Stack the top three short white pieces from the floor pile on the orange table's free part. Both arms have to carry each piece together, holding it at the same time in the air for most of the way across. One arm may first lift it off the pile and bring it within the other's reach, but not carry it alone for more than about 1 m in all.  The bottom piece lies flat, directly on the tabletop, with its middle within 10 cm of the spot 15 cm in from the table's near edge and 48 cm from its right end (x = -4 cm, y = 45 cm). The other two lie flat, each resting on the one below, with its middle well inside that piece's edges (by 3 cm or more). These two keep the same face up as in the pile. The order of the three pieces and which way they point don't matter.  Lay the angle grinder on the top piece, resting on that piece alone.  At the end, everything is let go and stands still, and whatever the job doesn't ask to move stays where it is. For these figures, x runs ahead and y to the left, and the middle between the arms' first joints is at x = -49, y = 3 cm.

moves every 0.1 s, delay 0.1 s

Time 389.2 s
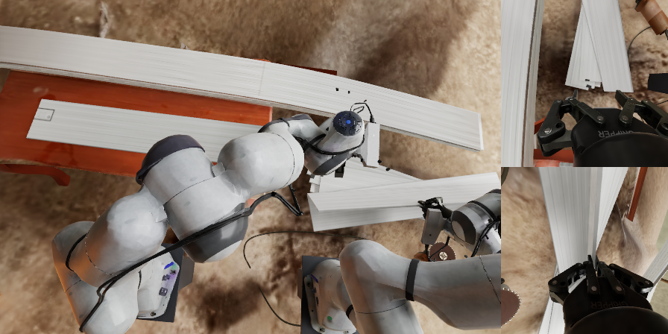C573 R678775297492585552500447585009e639616250 L584732327525597505487509401088e482610272

R482436526478506499491 L505503502
R487437523479506499491 L504503502
R491451513485504499491 L504503501
R491453512484505499491 L504503501
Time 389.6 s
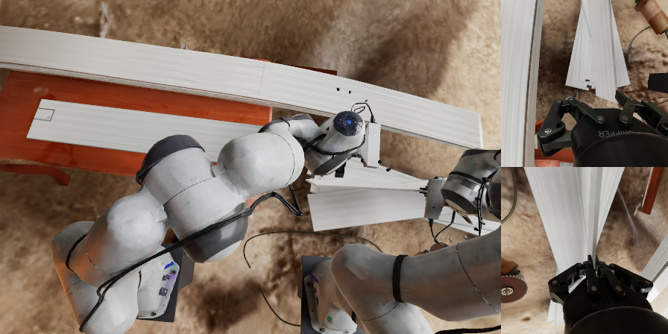C573 R674761308495595532507468595009e624604263 L585732327525597505487509401088e482610272

R493456512482505500491 L504503501
R494454516479507502491 L504504501
R492450514485505502491 L504504501
R493446509491502501491 L504504501
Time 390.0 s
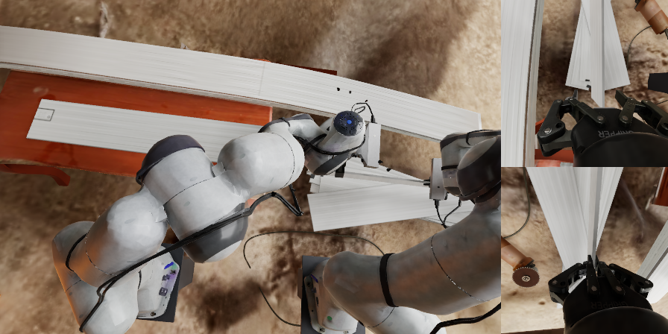C573 R673751313496599515514486598009e611598270 L585732327525597505486509401088e482610272

R495449500497500500491 L504504501
R497452491 L504504501
R496460486 L504504502
R493466487 L503504502
